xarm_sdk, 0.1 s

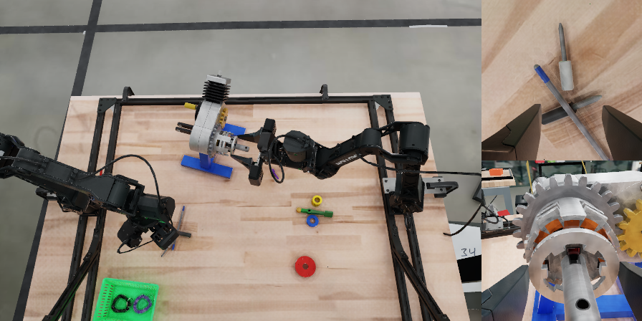R 134 16 153, 28 95 -14, 96 -29 0, 57. L -86 231 71, -22 -23 -95, 64 70 -32, 39. Camera -276 -16 1053, 38 2 -92, 0 -100 -3
right.set_servo_cartesian([134.3, 16.2, 153.2, 179.7, -82.2, 73.6])
right.set_gripper_position(607)
left.set_servo_cartesian([-86.3, 230.6, 71.0, -161.3, -0.6, 137.6])
left.set_gripper_position(408)

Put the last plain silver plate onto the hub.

right.set_servo_cartesian([133.8, 15.9, 154.8, 178.2, -82.5, 75.2])
right.set_gripper_position(490)
left.set_servo_cartesian([-86.0, 230.5, 71.2, -161.3, -0.6, 137.5])
